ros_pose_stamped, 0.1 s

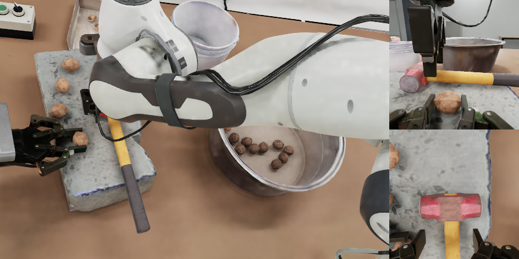R 434 -36 138, 2 0 -100, 23 -97 0, 71. L 382 37 111, 23 -96 -16, -97 -24 1, 40. Camera -18 11 847, 49 -28 -83, -12 -96 25
right_pose: {position: {x: 0.4336, y: -0.0364, z: 0.1377}, orientation: {x: -0.993, y: -0.116, z: -0.009, w: 0.001}}
right_gripper: {position: 0.0705}
left_pose: {position: {x: 0.3817, y: 0.0366, z: 0.1114}, orientation: {x: 0.601, y: -0.468, z: 0.508, w: 0.403}}
left_gripper: {position: 0.0403}

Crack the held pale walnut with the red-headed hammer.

right_pose: {position: {x: 0.4294, y: -0.0400, z: 0.1184}, orientation: {x: -0.995, y: -0.103, z: 0.001, w: 0.001}}
right_gripper: {position: 0.0703}
left_pose: {position: {x: 0.3851, y: 0.0363, z: 0.1046}, orientation: {x: 0.606, y: -0.472, z: 0.505, w: 0.395}}
left_gripper: {position: 0.0003}
